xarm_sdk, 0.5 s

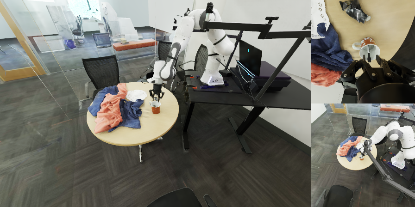R 513 278 128, 8 26 -96, -96 26 0, 46. Camera 454 1101 808, 6 -75 -66, -100 -8 0
arm.set_servo_cartesian([513.2, 277.8, 127.7, -179.7, 15.8, -105.2])
arm.set_gripper_position(441)

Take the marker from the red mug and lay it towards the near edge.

arm.set_servo_cartesian([515.7, 290.6, 83.3, -179.7, 15.9, -101.8])
arm.set_gripper_position(245)
